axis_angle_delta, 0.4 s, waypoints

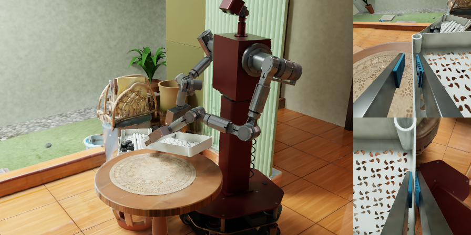R 325 -78 67, 10 -19 -98, -86 -52 1, 4. L 487 14 87, 46 -64 -61, -85 -52 -10, 19. Camera 950 1678 847, -32 -88 -34, -94 34 0

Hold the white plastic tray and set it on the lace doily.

right gripper: 0.0
left position: 0.1 -0.2 -0.8; rotation: 0.74 0.03 -0.67 0.1; gripper: 1.8
